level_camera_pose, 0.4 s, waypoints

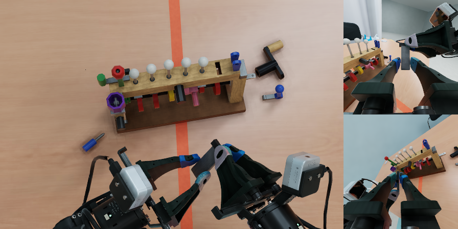R 71 724 171, -51 15 84, 69 66 30, 5. L 36 754 155, 85 -4 52, 51 -16 -84, 21. Camera 918, 0 95 30, 100 0 0
R518681293449515584569566530005 L509689289585496552551484416021

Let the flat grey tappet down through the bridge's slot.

R518681293449515584569566530000 L507688287585495552551484415030
